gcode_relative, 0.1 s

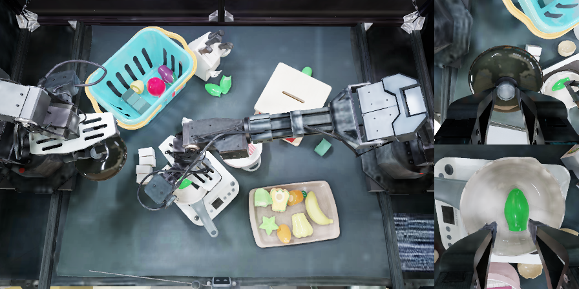R -64 79 71, -16 12 -98, 66 75 -2, 35. L -34 263 198, 0 0 -100, 26 -97 0, 23. Camera -187 16 799, 27 -1 -96, 0 -100 1

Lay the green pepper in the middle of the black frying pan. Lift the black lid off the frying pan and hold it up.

T1 G91 G1 X-0.9 Y-0.5 Z12.4 A0.0 B0.0 C0.4 S36.4
T2 G91 G1 X0.0 Y0.0 Z0.0 A0.0 B0.0 C0.0 S9.3
